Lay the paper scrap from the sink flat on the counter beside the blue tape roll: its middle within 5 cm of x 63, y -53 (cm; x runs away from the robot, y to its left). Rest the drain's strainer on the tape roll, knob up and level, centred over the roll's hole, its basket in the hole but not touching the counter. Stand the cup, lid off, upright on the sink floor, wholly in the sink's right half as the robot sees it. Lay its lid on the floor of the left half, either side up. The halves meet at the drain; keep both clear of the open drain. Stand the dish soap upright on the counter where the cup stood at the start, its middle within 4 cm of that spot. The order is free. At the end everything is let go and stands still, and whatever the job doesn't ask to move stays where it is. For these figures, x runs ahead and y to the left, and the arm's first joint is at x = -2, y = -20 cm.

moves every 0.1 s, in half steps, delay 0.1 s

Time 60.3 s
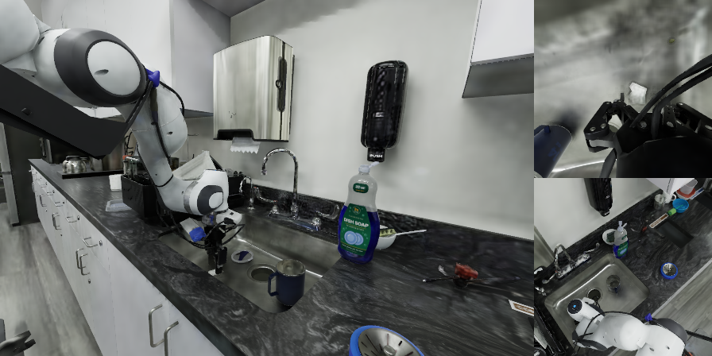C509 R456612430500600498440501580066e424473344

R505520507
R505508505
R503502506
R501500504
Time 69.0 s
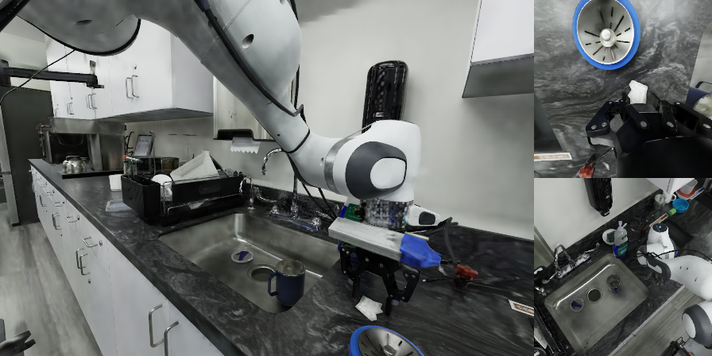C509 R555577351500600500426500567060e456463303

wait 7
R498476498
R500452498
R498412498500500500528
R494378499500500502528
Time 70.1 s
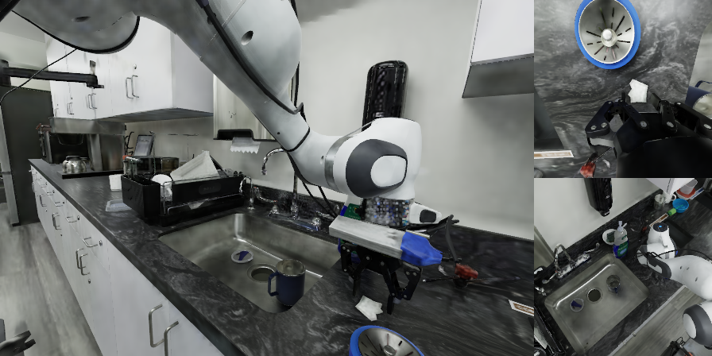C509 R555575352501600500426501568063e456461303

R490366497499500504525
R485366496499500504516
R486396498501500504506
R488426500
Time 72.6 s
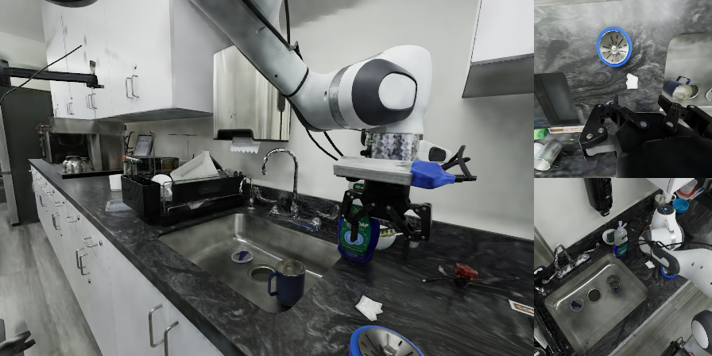C509 R554550351500600500426500568089e450451300

hold
hold
hold
hold
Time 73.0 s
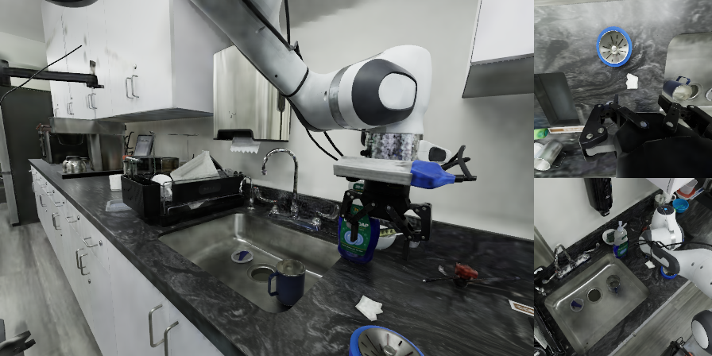C509 R554550351500600500426500568089e450451300

done
